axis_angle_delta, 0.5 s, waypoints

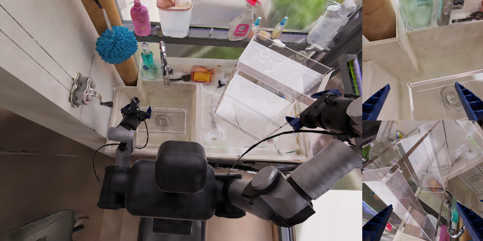R 282 -421 560, 46 2 -89, -63 71 -32, 102. L 433 222 81, 79 -11 -61, -14 -99 -1, 102. Camera -2 -22 1209, 31 0 -95, 6 -100 2

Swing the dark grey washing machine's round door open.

right position: -10.5 -10.6 -7.4; rotation: 0.40 0.11 -0.91 29.0; gripper: 10.2
